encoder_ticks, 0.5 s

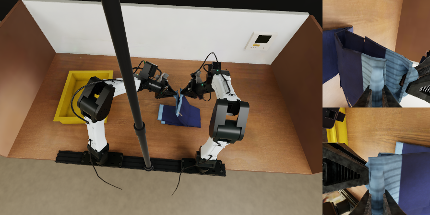R joints -4 92 71 -57 -49 4, 327 -137 193, 16 73 -66, 3 -67 -74, 11. L joints -30 109 72 -11 53 -54, 332 -91 169, -4 -90 -44, 9 -45 89, 11. Camera -192 -47 912, 51 2 -86, 7 -100 2
2005,3098,2855,1402,1495,2095,11,1707,3288,2864,1924,2647,1432,11

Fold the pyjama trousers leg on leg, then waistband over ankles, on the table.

2196,3166,2657,1795,1577,2356,0,1829,3372,2757,1875,2694,1710,0
